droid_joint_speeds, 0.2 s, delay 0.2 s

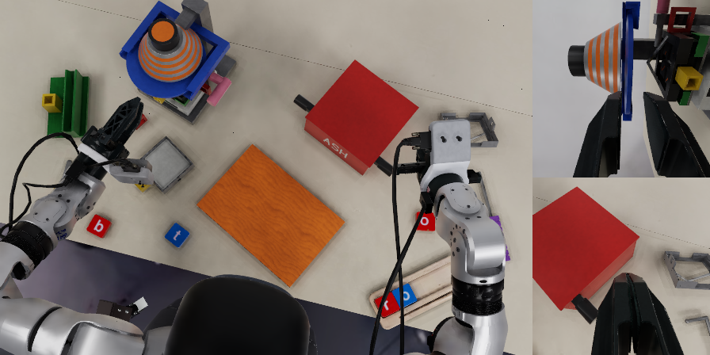R joints -44 -58 3 -5 67 69 -5, 369 -204 124, 74 23 -63, 30 -96 0, 0. L joints -15 71 -33 3 22 -5 38, 338 229 118, 93 -36 0, 0 0 -100, 17. Camera 85 -28 911, 23 5 -97, 21 -98 0

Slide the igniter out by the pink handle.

[0.00, 0.00, 0.00, 0.00, 0.00, 0.00, 0.00, 1.00, 0.44, 0.08, 0.03, -0.81, 0.03, 0.78, -0.07, 0.65]
